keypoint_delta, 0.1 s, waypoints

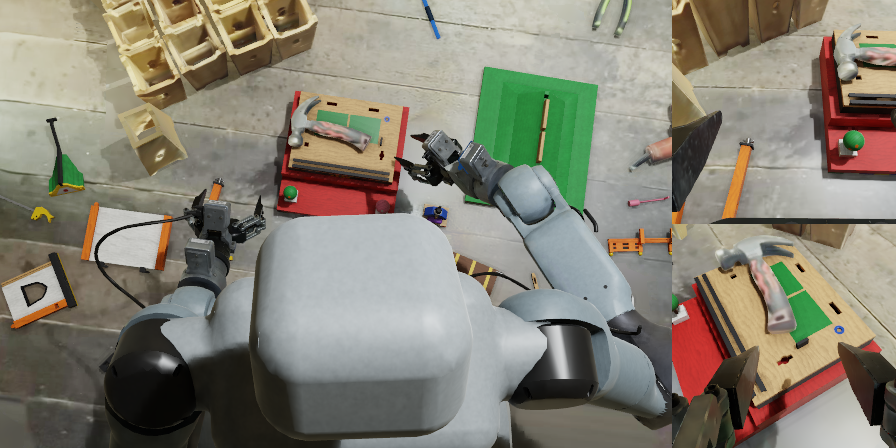R 137 1354 380, -59 66 45, 60 -1 80, 54. L -191 1308 281, 12 59 80, 99 -3 -12, 101. Camera 1544, 0 99 17, 100 0 0

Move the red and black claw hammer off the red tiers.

R432519556502508458470509467
